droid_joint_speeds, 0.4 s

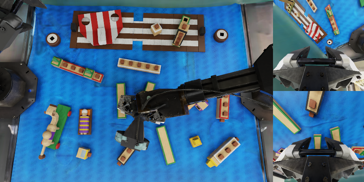R joints 9 30 0 0 60 -64, -72 -13 19, 0 0 -100, 29 96 0, 59. L joints 40 -41 39 0 66 91, 156 282 230, 28 -34 -90, -56 70 -44, 62. Camera -138 9 678, 20 0 -98, 1 -100 0

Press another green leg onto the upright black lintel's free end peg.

[0.00, 0.00, 0.00, 0.00, 0.00, 0.00, 0.11, 0.00, 0.00, 0.00, 0.00, 0.00, 0.00, 0.00]
